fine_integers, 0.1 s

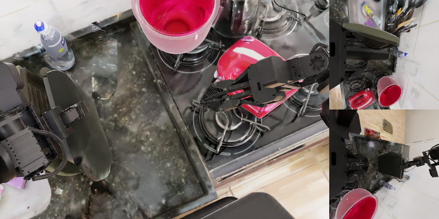R 352 -136 242, 26 76 -60, 97 -22 14, 0. L 442 148 256, 40 -21 -89, -2 -98 22, 51. Camera 153 51 1039, 26 -12 -96, -41 -91 0
35239,-13607,24229,-18753,-16019,-10606,0,44248,14784,25579,28559,403,6045,5108

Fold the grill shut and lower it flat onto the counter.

35234,-13591,24239,-18762,-16017,-10613,0,43889,15131,25172,28681,444,5925,1085
